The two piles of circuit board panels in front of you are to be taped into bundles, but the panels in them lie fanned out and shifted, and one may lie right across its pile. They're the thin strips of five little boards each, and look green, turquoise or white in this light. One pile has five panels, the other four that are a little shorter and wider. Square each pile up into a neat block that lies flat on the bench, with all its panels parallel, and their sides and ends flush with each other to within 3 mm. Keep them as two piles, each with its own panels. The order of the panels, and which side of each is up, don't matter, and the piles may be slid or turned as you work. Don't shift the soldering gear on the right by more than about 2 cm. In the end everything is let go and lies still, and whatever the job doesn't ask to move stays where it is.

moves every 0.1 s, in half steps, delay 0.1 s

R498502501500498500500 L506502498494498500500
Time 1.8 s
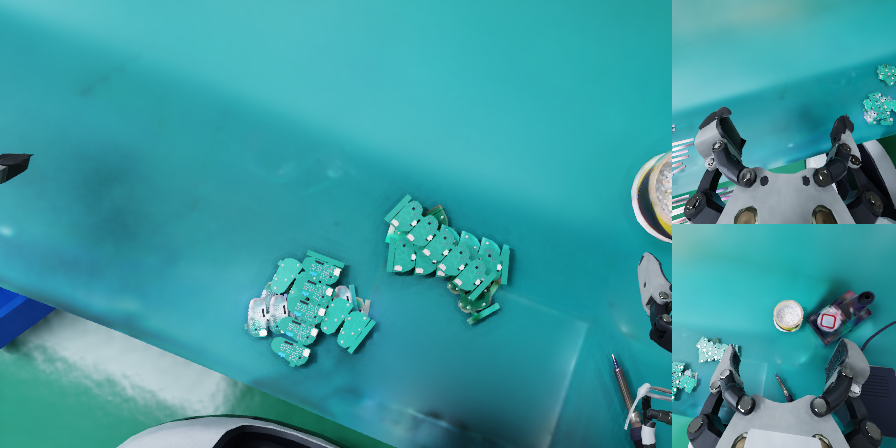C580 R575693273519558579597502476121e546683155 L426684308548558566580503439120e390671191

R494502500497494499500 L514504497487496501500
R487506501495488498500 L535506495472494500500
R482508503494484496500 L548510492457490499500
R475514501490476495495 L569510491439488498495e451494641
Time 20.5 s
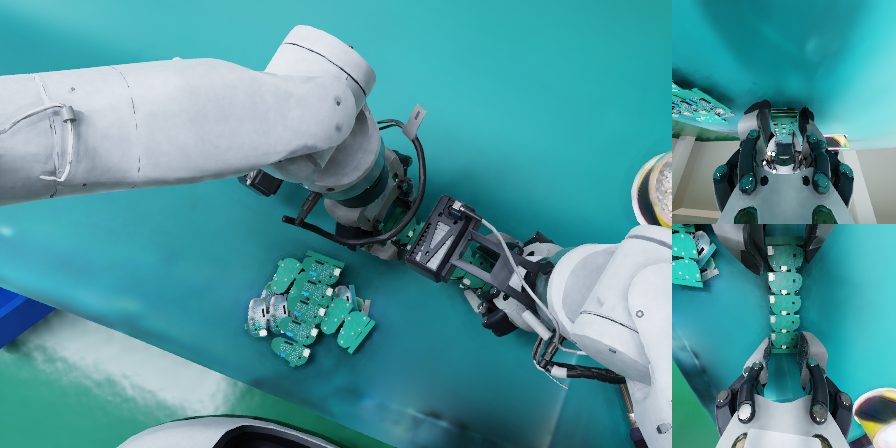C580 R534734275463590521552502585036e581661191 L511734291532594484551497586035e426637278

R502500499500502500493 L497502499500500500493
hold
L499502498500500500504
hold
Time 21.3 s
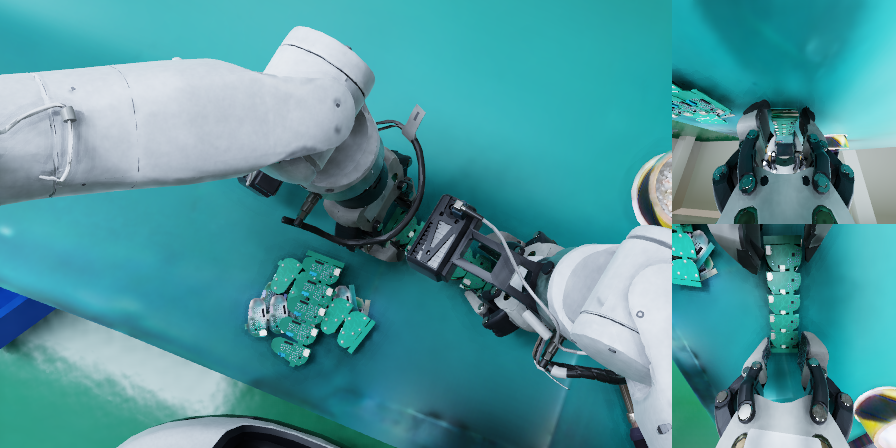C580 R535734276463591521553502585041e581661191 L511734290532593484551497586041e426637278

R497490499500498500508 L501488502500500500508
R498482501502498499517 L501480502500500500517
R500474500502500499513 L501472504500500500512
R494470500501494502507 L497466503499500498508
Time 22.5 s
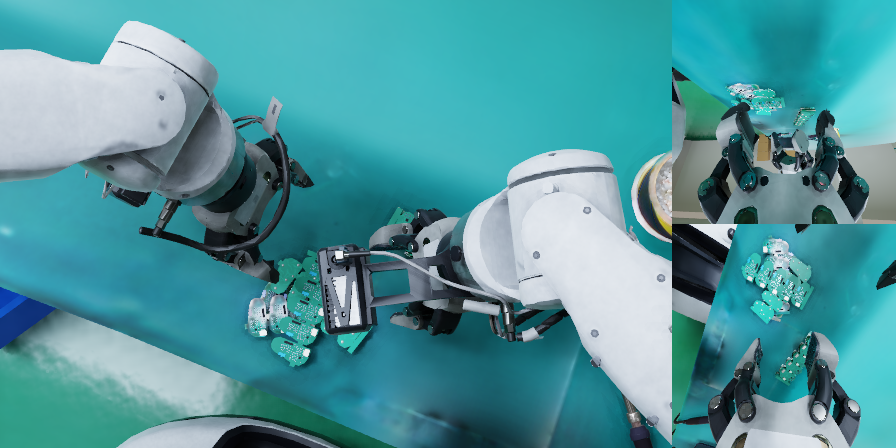C580 R509722273453588493484499599062e578642214 L480721287532594487543497590086e393626277

R433506464502340482500e281332655 L380494484500490500512
R447508462500344478500e269368623 L403500486498492501512
R457506461497350475500e264402593 L423502489497494499507e440492455
R480504465494376474500e301430561 L452504493500496500505e462500468
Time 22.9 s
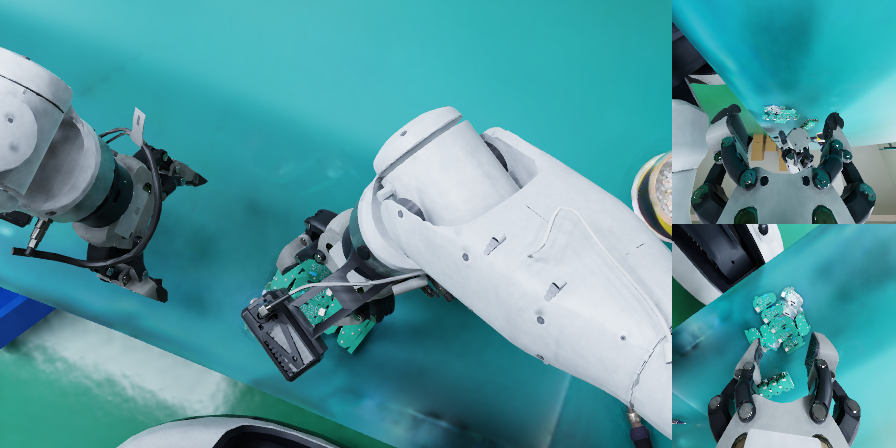C580 R493724272460589476436492576062e559625232 L457721285533594489537498593103e374621267

R499500475494406474500e345456536 L475504497
R509498490497446480500e405476515 L496500500
R504500505501486491500 L499498503
R503502503 L501498504
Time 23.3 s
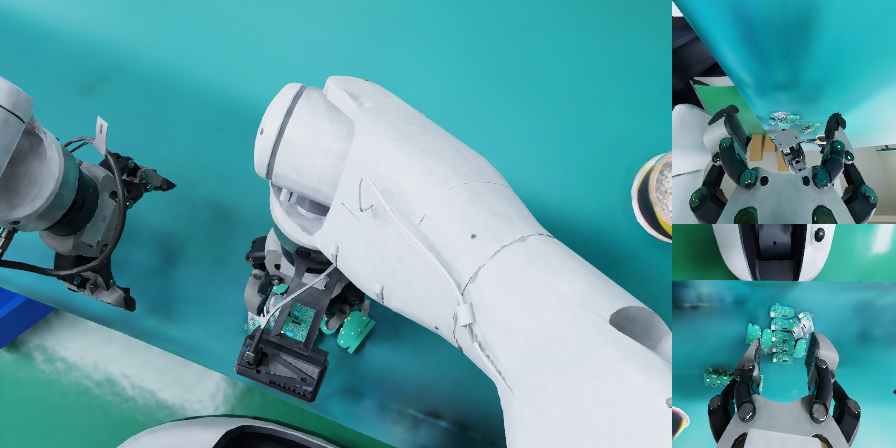C580 R490724269486591460407502537062e536618239 L452722283533594489536498593106e370621264

L503498503
L503498503
L503496503
L503498503
L501498502
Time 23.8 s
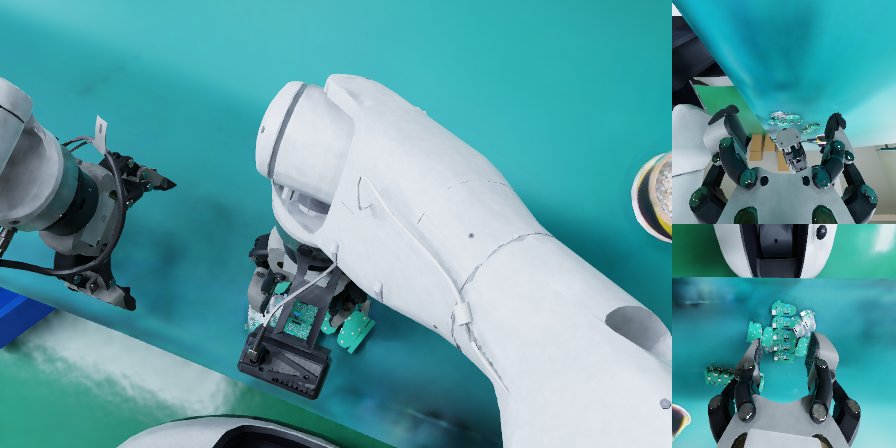C580 R491724269486591460407502537062e536618239 L452722284533594489536498593106e370621263

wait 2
R504512500
R507522502
R506520500501500502500
R501518497
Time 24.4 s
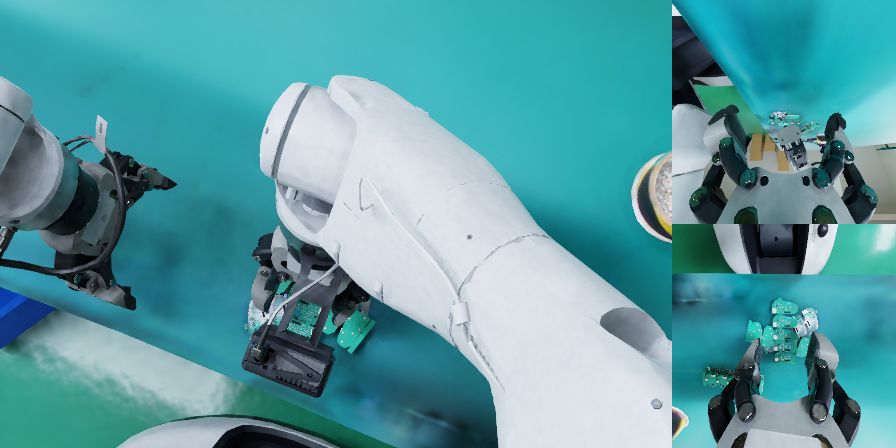C580 R491726269486591461407502537062e535620239 L452722284533594489536498593106e370621263

R501516497
R501516497
R502516499
R500516500
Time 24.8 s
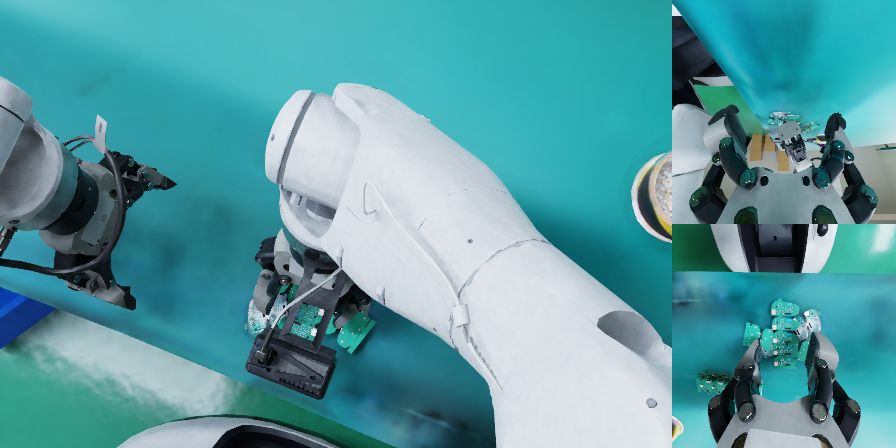C580 R491729269486591461407501537062e535622239 L452722284533594489536498593106e370621263

R499514498
R499510498
R501506497500500500488
R499504498500500500488
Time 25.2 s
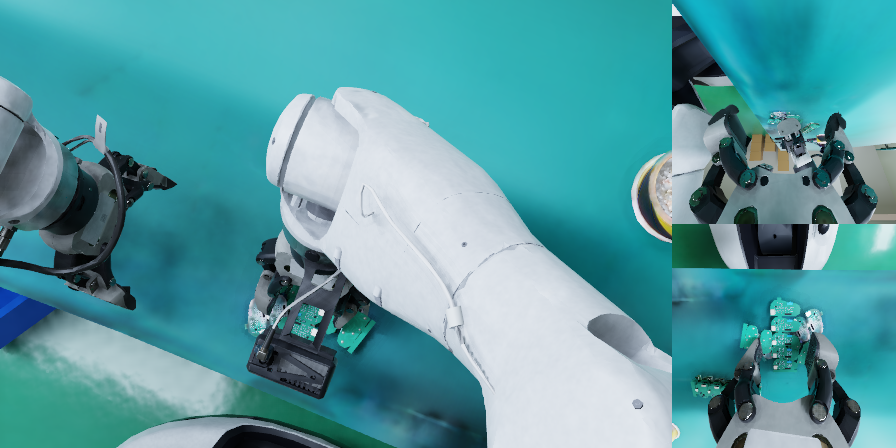C580 R491731269486591461407501537060e534623239 L452722284533594489536498593106e370621263

R499502498500500500482
R499500498500500500488
R500500500500500500482
R500502500500500500487
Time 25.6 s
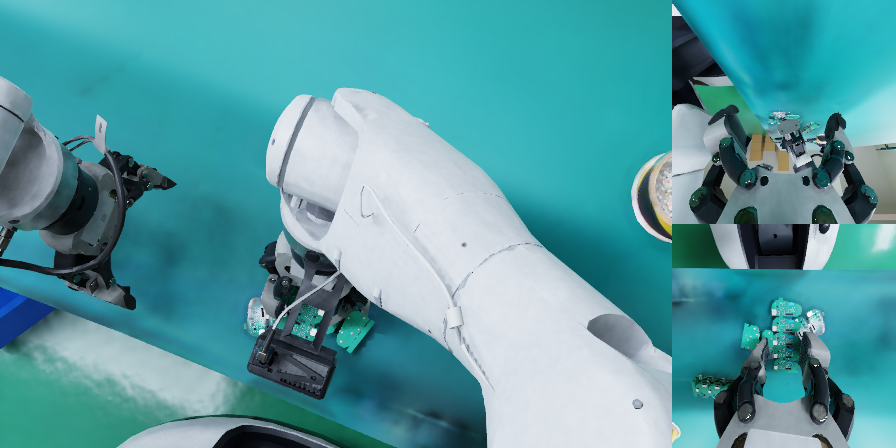C580 R492731269486591461407502537040e534623239 L452722284533594489536498593106e370621263

R499502498500500500493
R499502498500500500495
R499500498500500500495
R499500498500500500495
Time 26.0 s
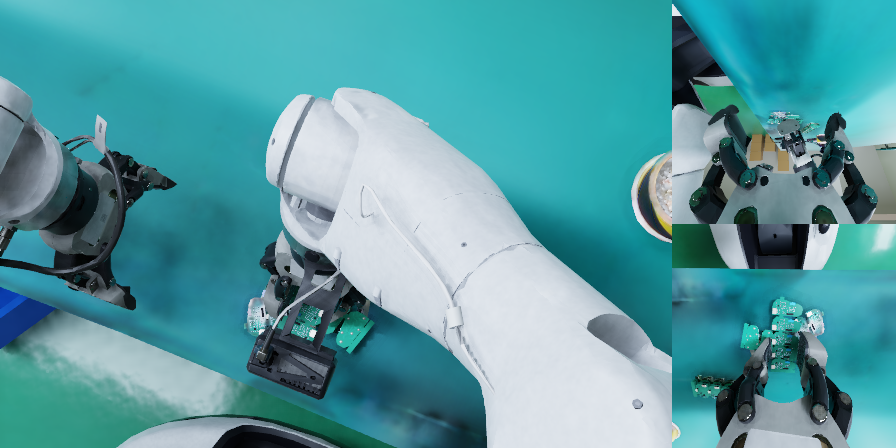C580 R492731269486591461407501537035e534623239 L452722284533594489536498593106e370621263

R499502498500500500505
R499502498
R499500498
hold
R500496500
R499492498
R499490498500510500500
R501490504500518500500
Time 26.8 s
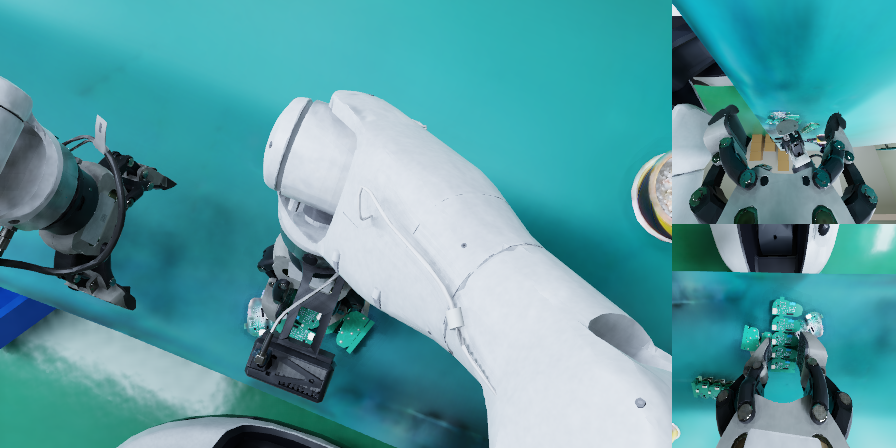C580 R491731269485591461408501538035e536623239 L452722284533594489536498593106e370621263

R502494506500540500500
R500496504500558500500
R500496500499568503500
R497496497499572503500
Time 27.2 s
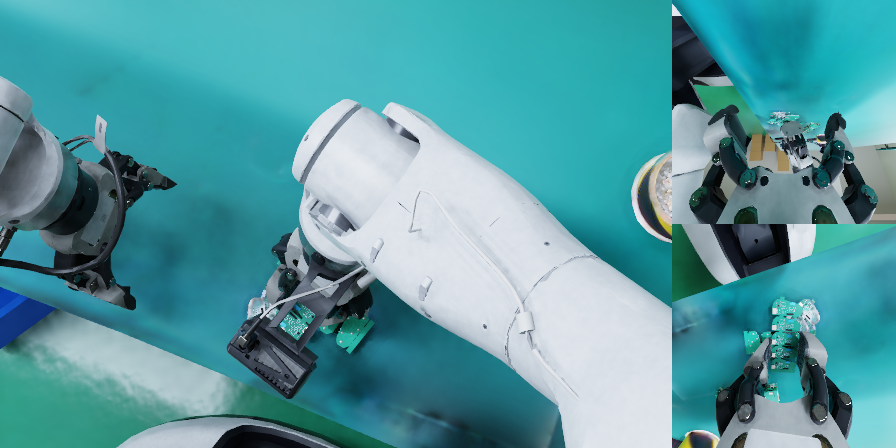C580 R492730270475592469425502566035e546624237 L452722284533594489536498593106e370621263

R497496497497576503500e568494481
R499498496497580503500e557482482
R511498500499584498500
R514498497499580496500
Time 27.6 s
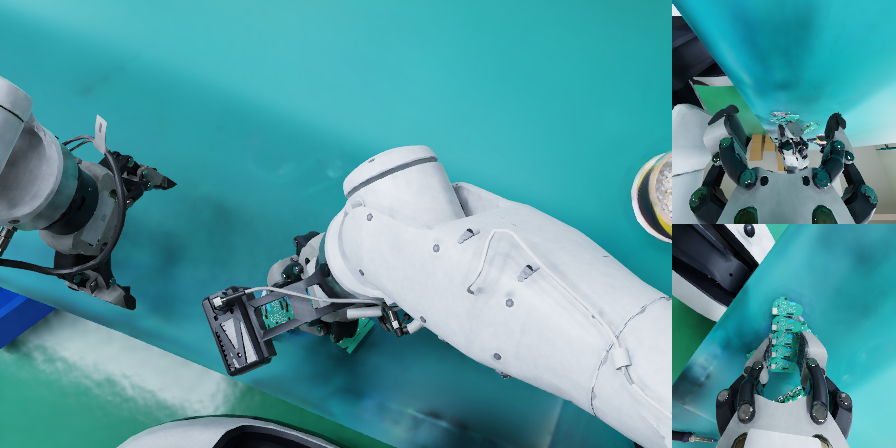C580 R491730270460591488471501596035e559625233 L452722284533594489536498593106e370621263

R507498495498568501500
R501498497499560503500
R501504497498542501500
R498504494498526501500e516526485
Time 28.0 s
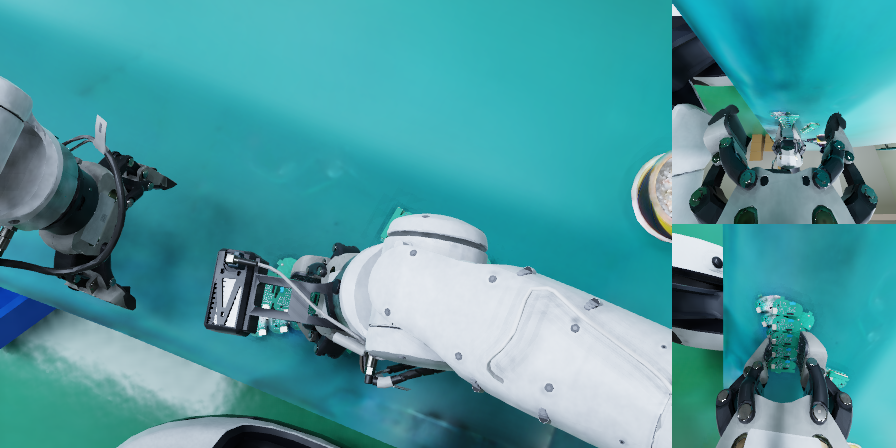C580 R493730269460591508520501598035e568626229 L452722284533594489536498593106e370621263

R500504500500512500500e510522488
R497504499
hold
hold
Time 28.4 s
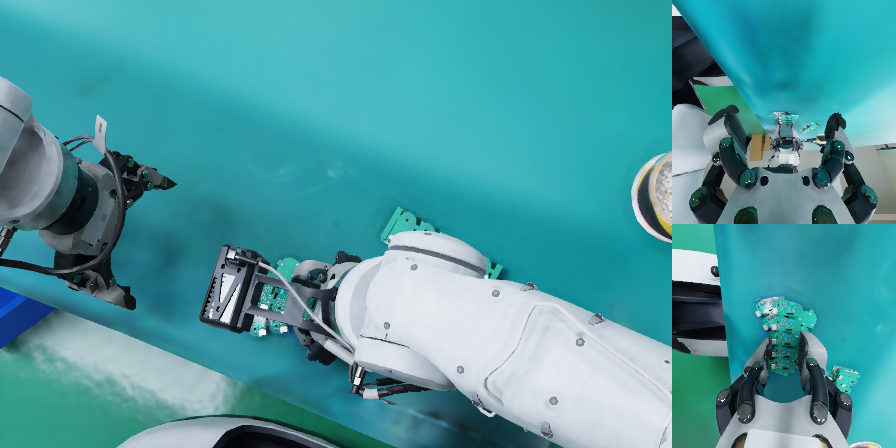C580 R492731268460591510528502596035e570629227 L452722284533594489536498593106e370621263

hold
hold
hold
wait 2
R500500500501500502514
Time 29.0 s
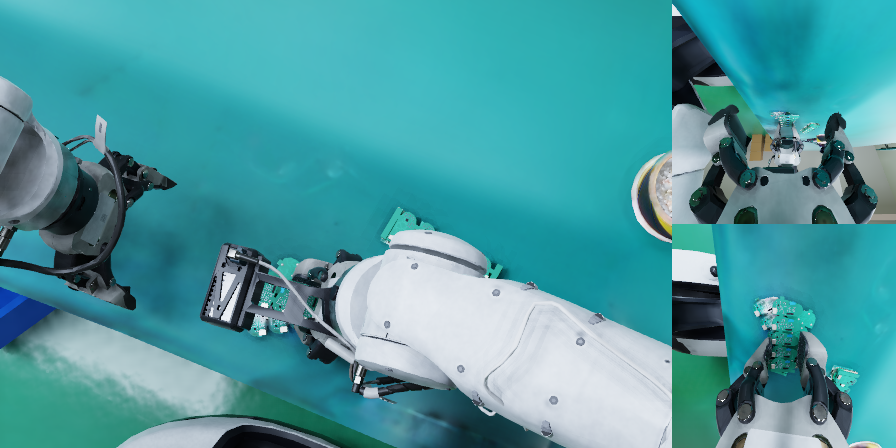C580 R492731269461591510528501596035e570629227 L452722284533594489536498593106e370621263

R500500500501500502510
R502496499500502500519 L511502496
R499492498500500500513 L522504491499498498500
R500484500500500500520 L544508481499494498500
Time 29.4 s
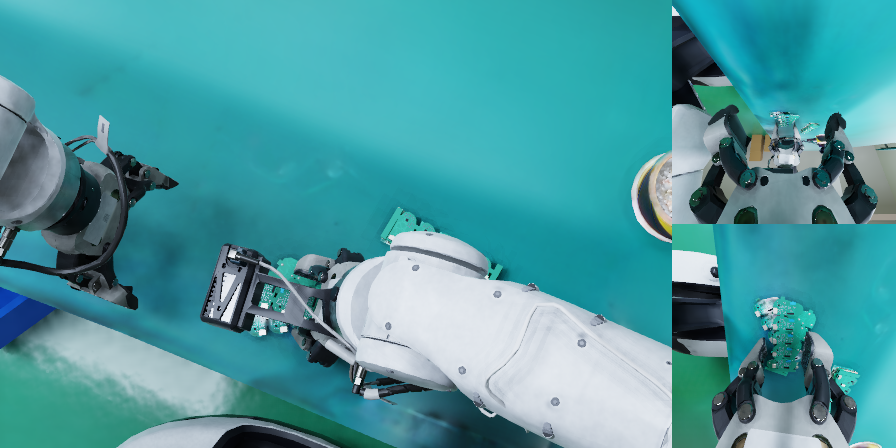C580 R492731268460591511529501596053e570629227 L453722284534594490536498593106e371622264

R501478504500500500514 L556514474500494500500
R517484500501500502527 L564514467500496500500
R532490494501500502521 L559512471498494501500
R528496496500502500512 L539508479
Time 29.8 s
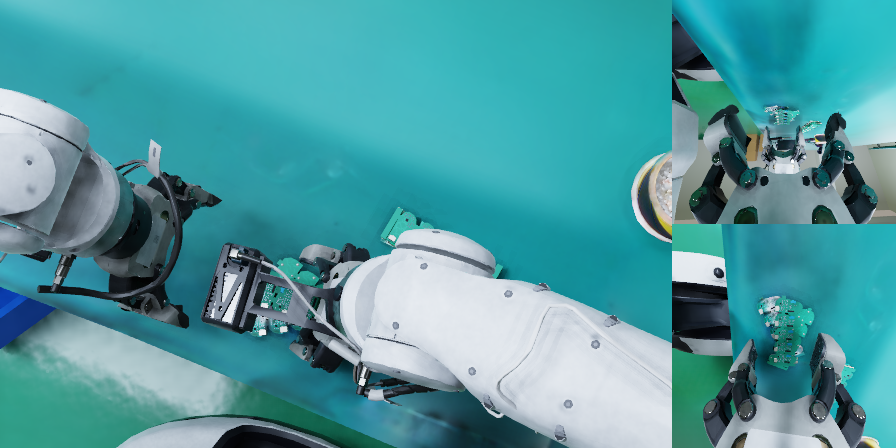C580 R494728268459591510528502596082e572627226 L464724279534594492531497595106e376625268

R528496496500500500521 L531508486
R533496492501500502520 L530508489500496500500
R536496493503502501512 L531508486e518524502
R528496494 L524508489500496500500e513522501
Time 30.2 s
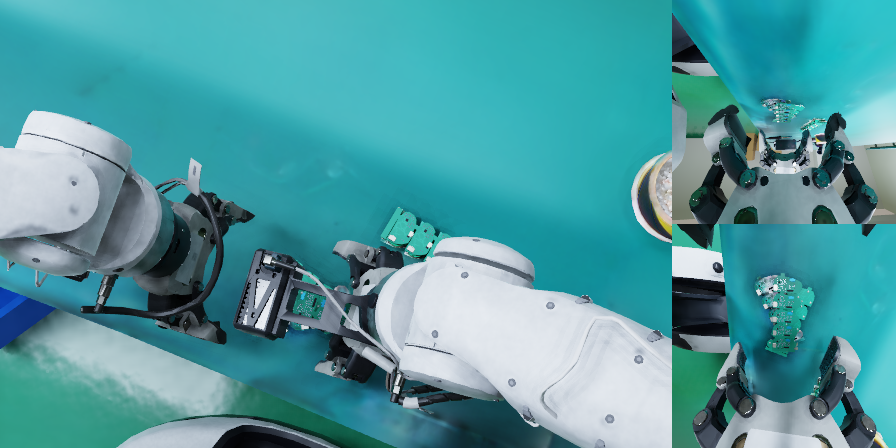C580 R500727266459591511529502596107e576626223 L471725276535593492529497596106e381628270

R518496495 L516506492
R516498498e514504486 L509504495
R514498497e512506487 L507504497
R512498498 L507504497
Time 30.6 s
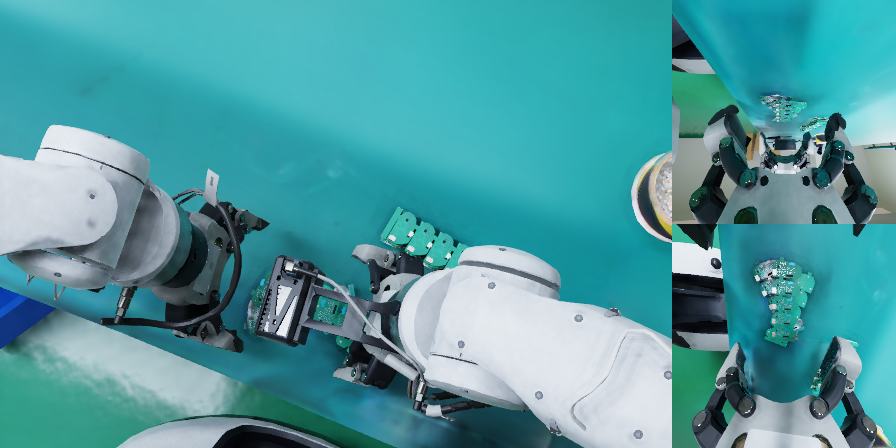C580 R504727266459591511529501596108e580625220 L475726274535593493528497596106e383631270

R511498496 L507504497
R512498498 L507504497
R512498498 L507504497
R510498498 L504504499
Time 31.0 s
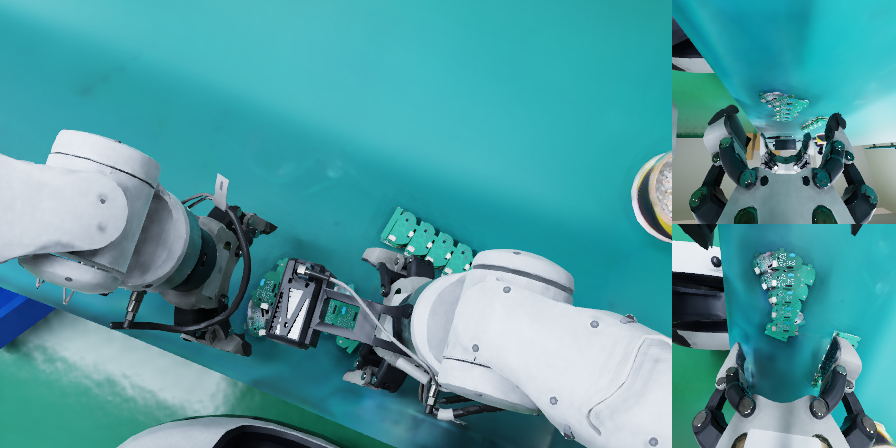C580 R506727265459590511529502596108e581625219 L476726274535593492528497596106e384632271

R506498500
R504498500
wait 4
R492506501 L509508496
R482514503500502500500 L517514494498502501500
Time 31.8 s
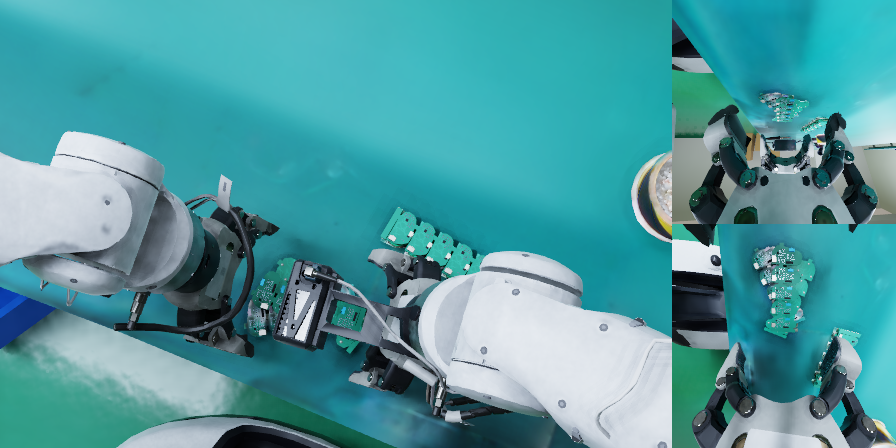C580 R507727265459590511529501596108e582625218 L477727273535593493527497596106e385633271

R472524504 L524522491
R468528506 L527528492
R472528506 L524530491
R478526504 L516528492
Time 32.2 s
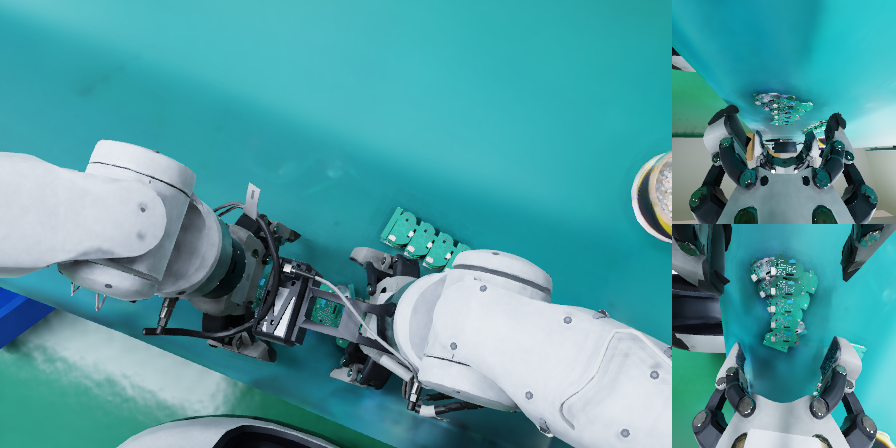C580 R502731266459591511530501596108e578628221 L482731272535593492528498596106e390636272

R488522502 L509524495
R494518500 L503520497
R497516499 L499514498
R497514499 L499512498
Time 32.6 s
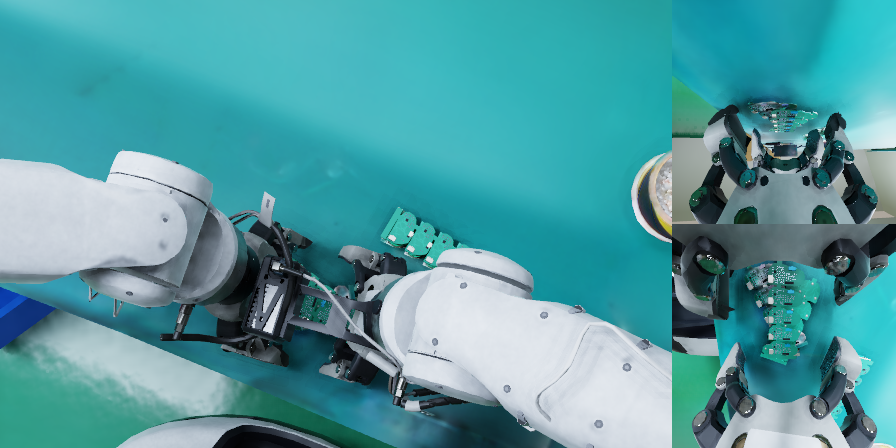C580 R500735267459590512530501595108e575631222 L484735272535593491528498596106e393638273

R497510499 L499510498
R499506498 L499508498
R499506498 L497506499
R497506499e502512495 L497506499
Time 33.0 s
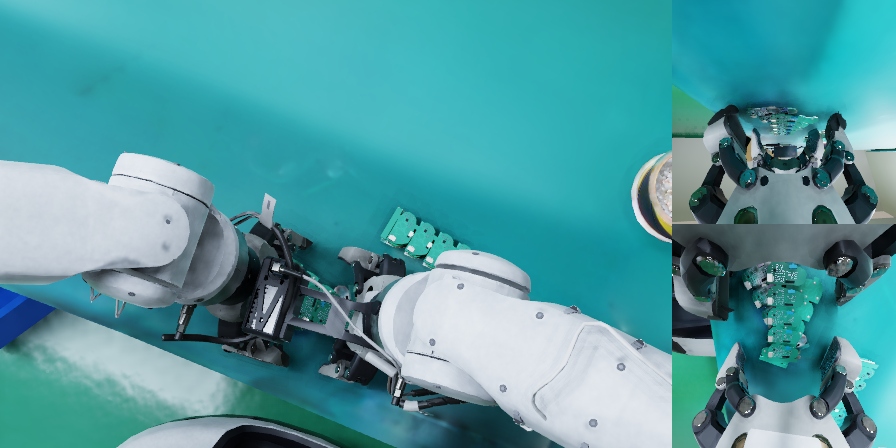C580 R500736267459590512530501595108e575632222 L484736272535593491528498596107e394639272

R499506498 L497506497
R500506496 L497506497
R500506496 L497506497
R500506496 L497506497
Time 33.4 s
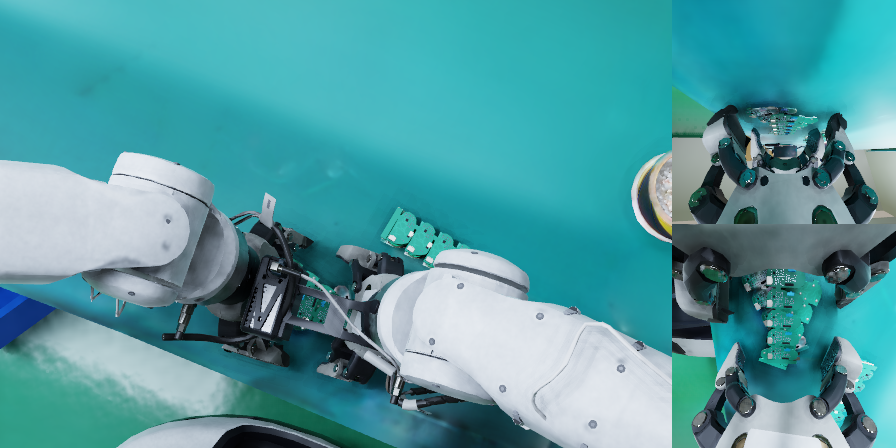C580 R499736267459590512530501595109e575633222 L484736272535593491528498596108e394639272

R500506496 L497506497
R500506496 L497506497
R502506495 L497506497
R502506495 L497506497
R500506496 L497506497
R500506496 L497506497
R500506496 L497506497
R500506496 L497506497
R502504495 L497506497
R502500495 L497500497
R500496496 L497496497
R501494497498500501483 L497494497501500502484
R500492500500502500483 L499494498500500500484
R503492501500502500477 L500494500500500500477
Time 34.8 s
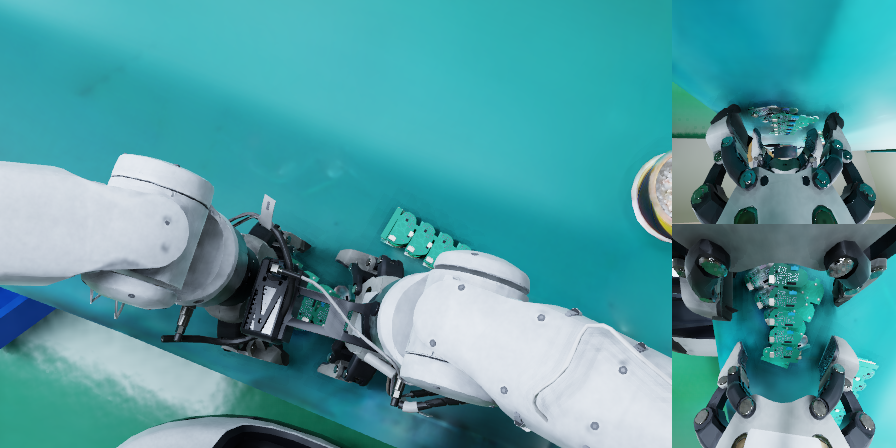C580 R500736266459590512530501595099e575633222 L484736271534594492528498596098e393639272

R502494499500500500485 L496494501500500500485
R506496500500500500480 L493494503502500499479
R509496496500500500486 L489496504502500499486
R512496498500500500482 L489498504500500500482
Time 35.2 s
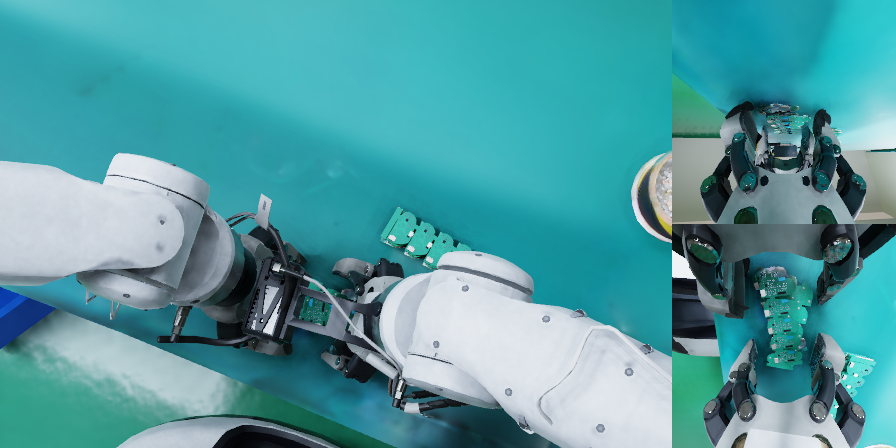C580 R500735266459590512530501595073e576632221 L483735271535593492528498596072e393638272

R512498498500500500488 L489498504500502500488
R510500498500500500493 L491498504502502499493
R508500499500500500490 L493500503502500499490
R506500500500500500491 L494500500500500500491
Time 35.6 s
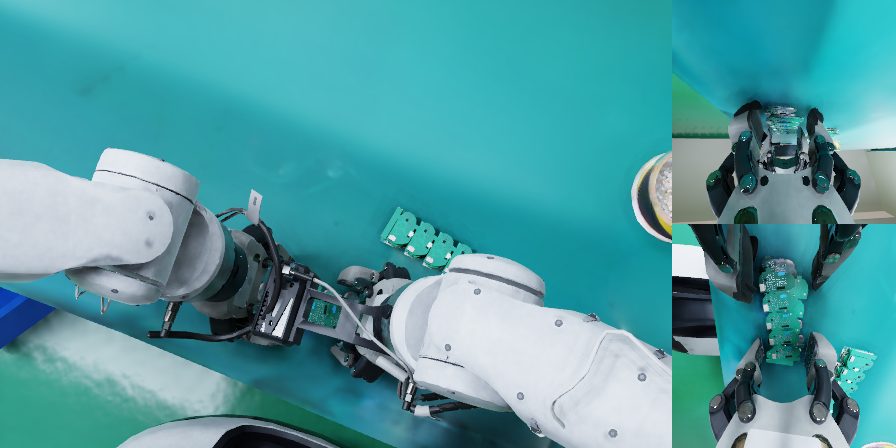C580 R502734266458590512530501595057e578632220 L481735272535593492528498596056e391637272

R504500499500500500488 L496500500500500500488
R504500499500500500492 L497500499500500500492
R503500497500500500487 L497500499500500500487
R501500497500500500490 L498500501500500500490
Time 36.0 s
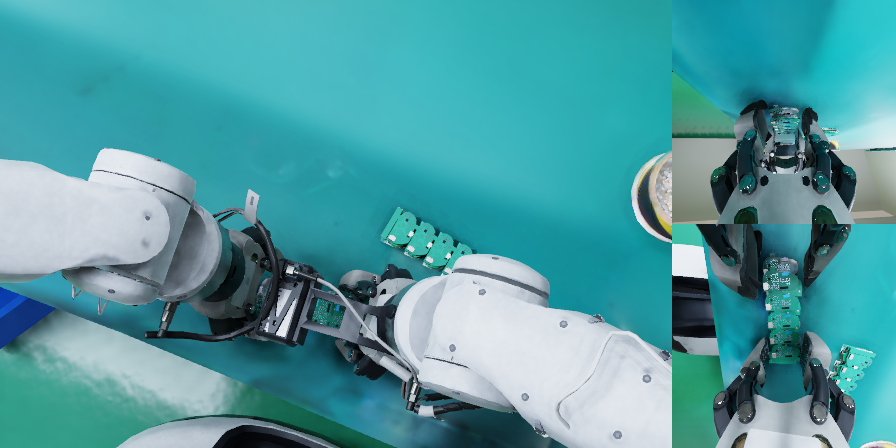C580 R503734266458590512530501595043e578632220 L481734272535593492528498596043e391637272

R499500498500500500493 L498500501500500500493
R499500498500500500495
R499500498500500500495
R500500500500500500495
R500496500500500500514 L498498501501500502514
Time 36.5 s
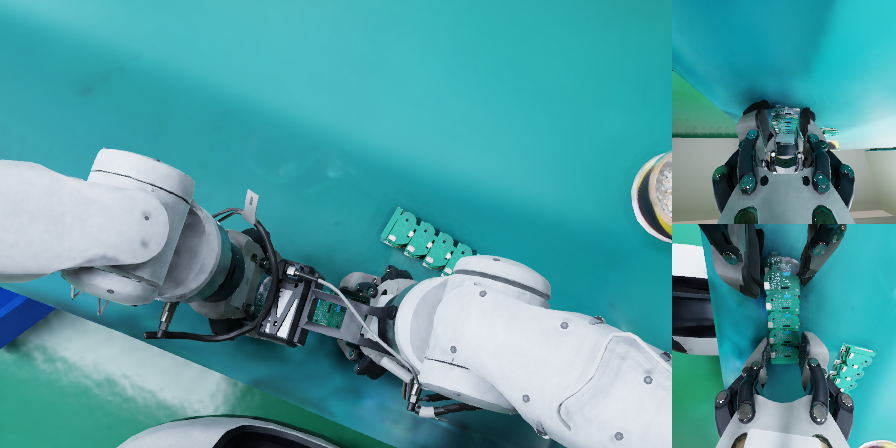C580 R503734266458590512530501595040e578631220 L481734272535593492528498596038e390637272

R500494500 L498494501
R503488501500500500510 L500488500500500500511
R503484503 L501484497
R506478504498504501508 L497480499502506499508
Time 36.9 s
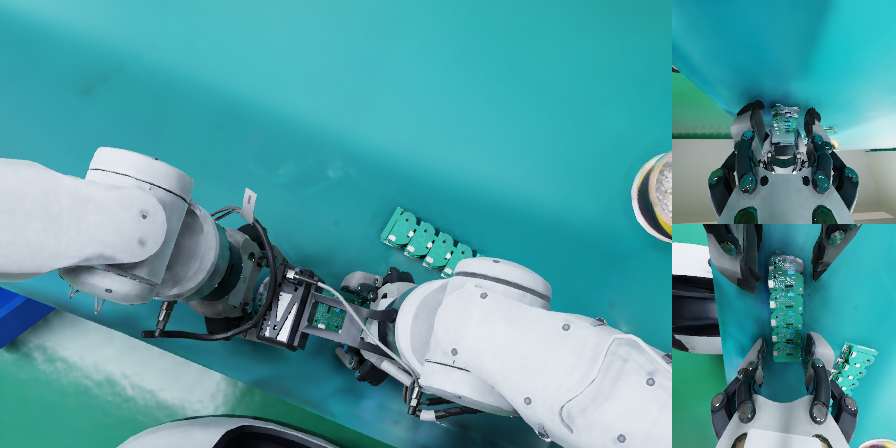C580 R503733265459590511530502595053e579631219 L480733272534594492528498596052e390636272

R508472503497510503507 L496474501505510496507
R513470506494522507500 L490472506512522493500
R519472504491530510500 L484474504516532492500
R526474501486542514487 L476478505522544490487
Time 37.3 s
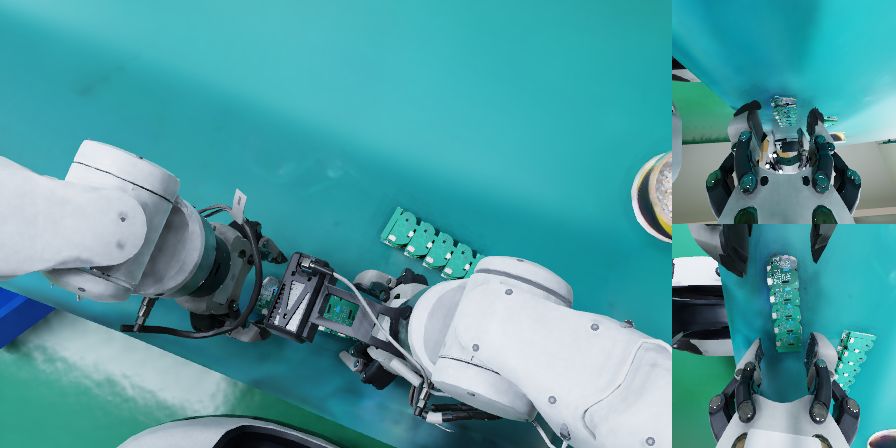C580 R505729263457589511540508591059e582629216 L478729274536593494539491592059e386633271

R532476499480554516487 L472480504529556487487
R536486495476566520470e541528435 L464488505535566486470
R538494492474574523476e540538425 L461494504539574483476
R529508491471576526469 L467506504539576483469e466490479
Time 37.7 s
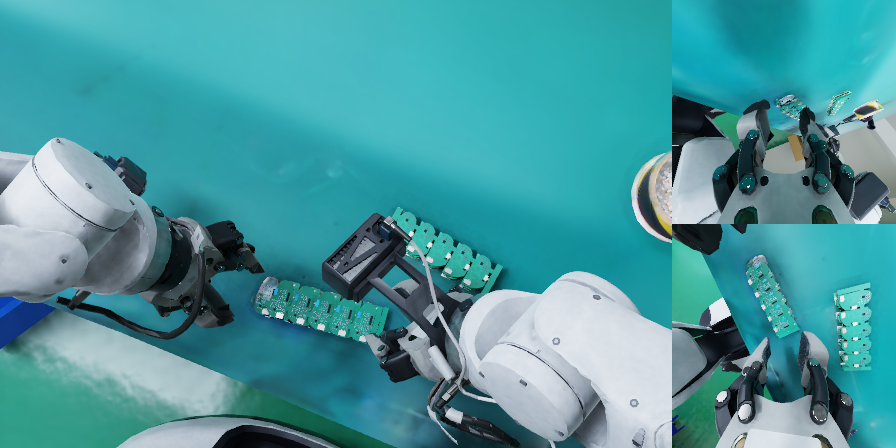C580 R511725262452586517572527564033e589632206 L474725277545589499572465560032e379628269

R519516493471576526480 L475516501539576485481e476498483
R512518498474570521484 L487520499537570486484
R507518497476562520494 L489520500534564487494
R501516502483548517500 L495518498525550488500
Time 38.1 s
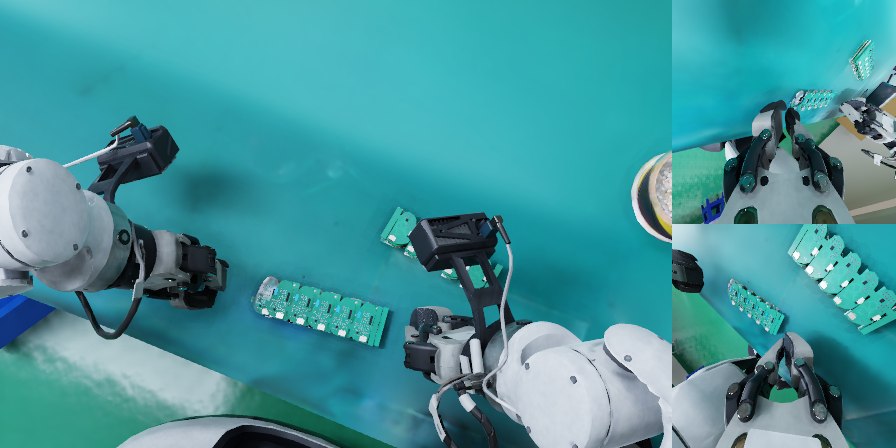C580 R514728260450582527586549512000e593639195 L471727278554584497584446501000e375626267

R501518502485540512500e495538470 L500518500521538492500
R495514504490526508500e493532481 L506518498513526495500
R493514505496516506500 L507516497506516498500
R496512506498508501500 L507512497502506499500
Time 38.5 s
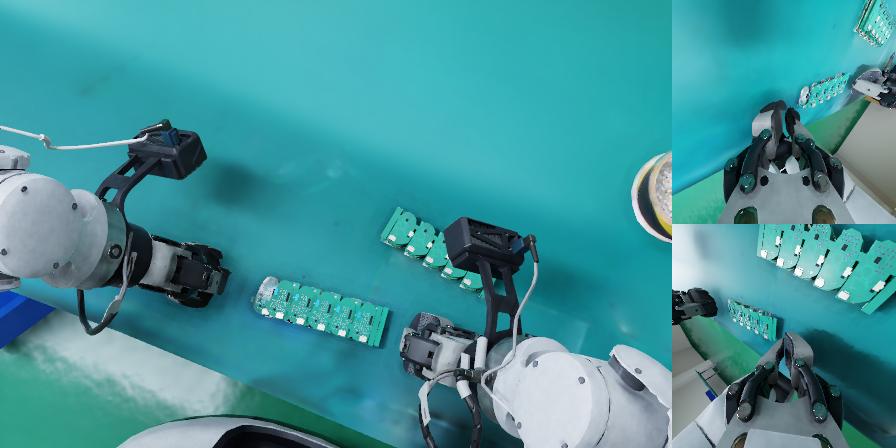C580 R513731260450581531582556486000e592645191 L472730278557582494578443473000e377626268

R493508505 L510510498e504514499
R492506507 L512508498e504516499
R492506507 L512506498
R490504508 L516502496
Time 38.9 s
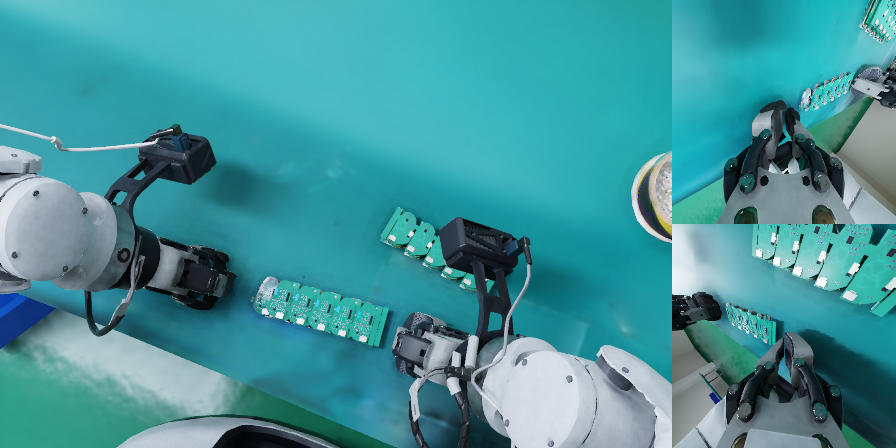C580 R511733261451581532581556484000e591647192 L473732277557582493577443472000e378628268

R488502509 L518502497
R485500510 L522500496
R485500510 L522500496
R485500510 L520500497
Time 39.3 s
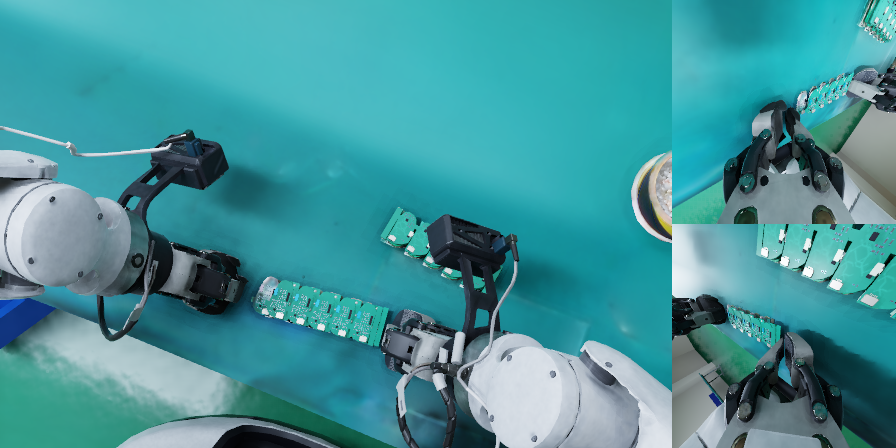C580 R508734261451581531581556484000e590648193 L476733276557582493577443471000e380629269

R486500509 L518500497
R488498509 L516500498
R490498508 L515498499
R492500507 L513498499
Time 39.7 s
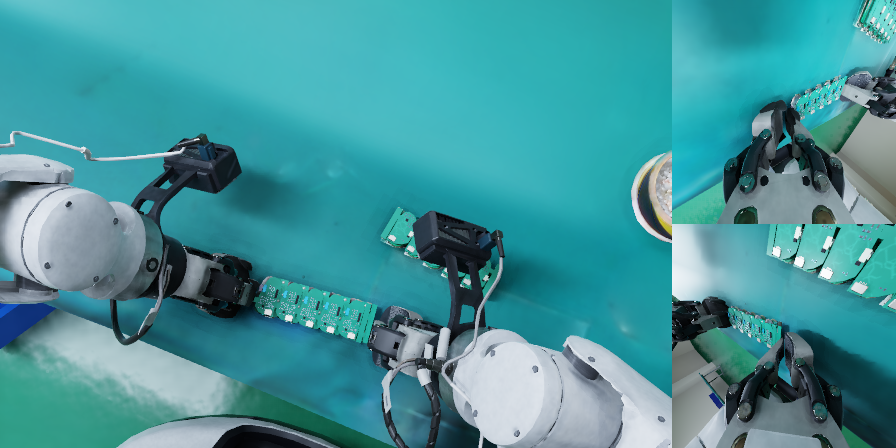C580 R506734262451581531581556484000e588649195 L479733276557582493577443471000e382631270

R494500507 L511498500
R498498507 L509498501
R500498506 L506498500
R500498506 L506498500
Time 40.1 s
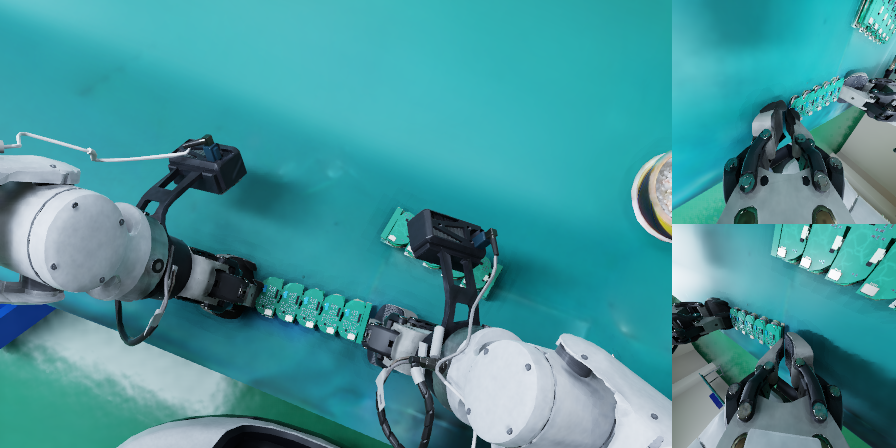C580 R505734262451581532581556484000e588649195 L480733275557582493577443472000e382631270

R500498506 L506498500
R500498504 L504498500
L504498500
hold
hold
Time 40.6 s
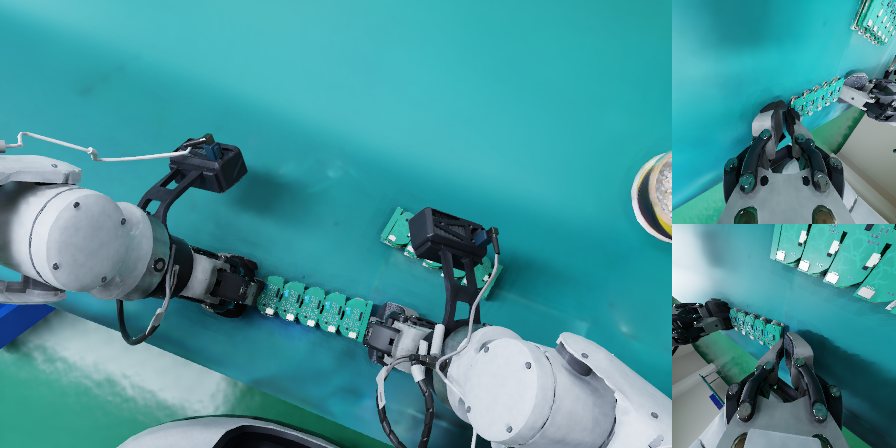C580 R505734263451581532582556484000e588649195 L480733276557582493578444472000e382631270

hold
hold
R498500501 L504500499
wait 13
R500500500 L500498500
R501500502 L496500501
R508498499 L488498502
R516496496 L482496505
R521490494502494499500 L476490505497494503500
R526484494505488496500 L472484506493488505500
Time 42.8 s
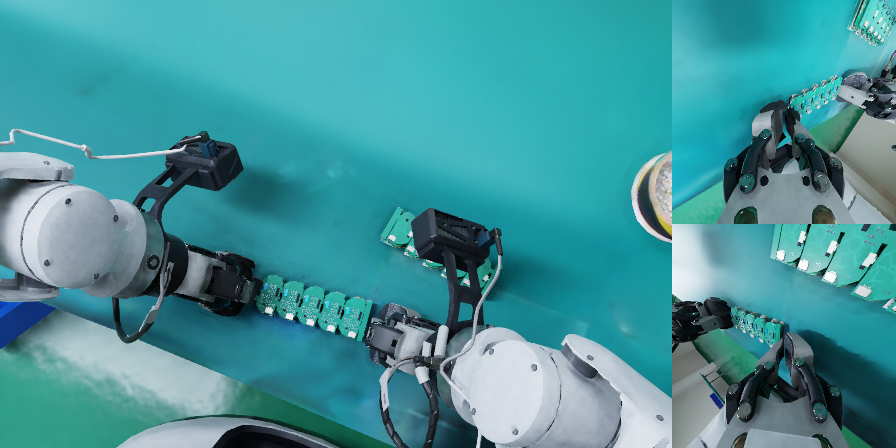C580 R506733263450580532581556485000e588649195 L479732276558581493577443473000e381630270

R522474496509476490518 L479474508488474507518
R516468498514464486518 L485468510482462509518
R510466505520452484538 L496466506475450512537
R507470506523444481527 L500470504468440517527
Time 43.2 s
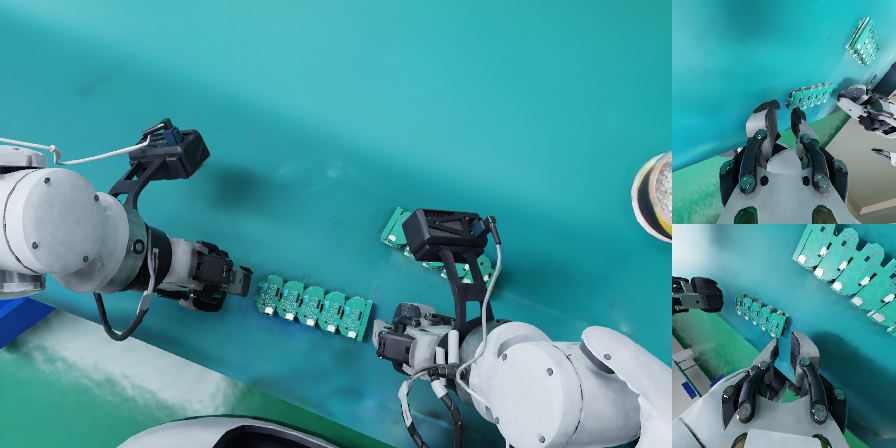C580 R508728262449581528585551508021e591643197 L475727277555584496584445498021e377628267

R499480509526434477533 L509480501463432516533
R494488511529428474521e485482540 L511490502461426517521e503542486
R492500514529428474517e479490540 L515502494460428518517e512552487
R488508513527430477508 L519510493461428517508
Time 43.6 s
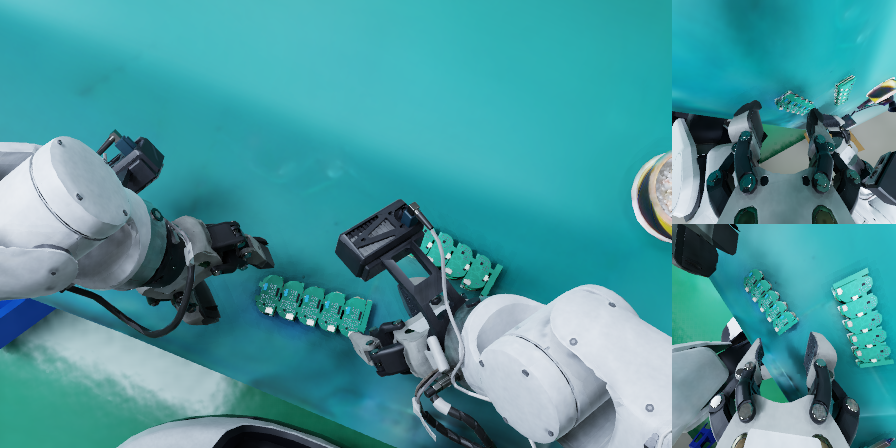C580 R507724263450585518575531559060e589638204 L476724277545589498575463556060e378633266

R491516510526438477500 L516520496466434517500
R492522507523444481500 L514524497467440515500
R494524507518456485500 L508528499475454512500
R498526507514468486500 L505530502482466509500
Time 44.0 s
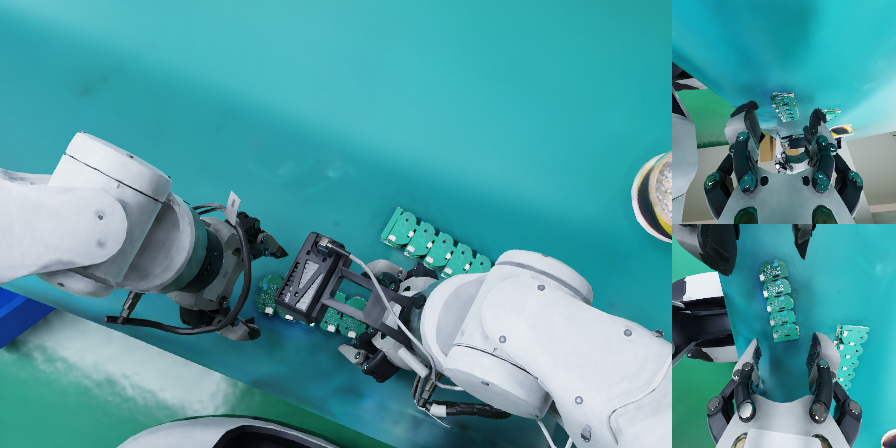C580 R505728265455588513543509590066e584636212 L479728275537593494542489590065e383641266

R500524504507480491500e486512509 L503526501490478506500
R501522502504490494500e490516502 L500524500493488505500
R503520501 L497522499497496503500
R504518499 L496520501
